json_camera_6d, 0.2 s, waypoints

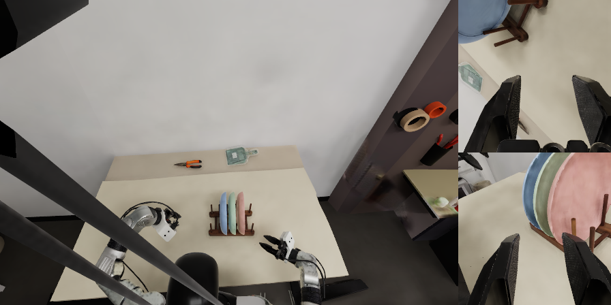R 136 347 867, -83 -27 49, 56 -38 73, 34. L -215 274 886, 42 32 85, -67 74 5, 38. Camera 1020, 2 -70 -71
{"right": {"position": [0.136, 0.347, 0.867], "rotation": [0.013, -0.883, -0.470, 0.564, -0.381, 0.732], "gripper": 0.034}, "left": {"position": [-0.215, 0.274, 0.886], "rotation": [0.610, 0.588, -0.531, -0.670, 0.741, 0.052], "gripper": 0.038}}

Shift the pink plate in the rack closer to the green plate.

{"done": true}
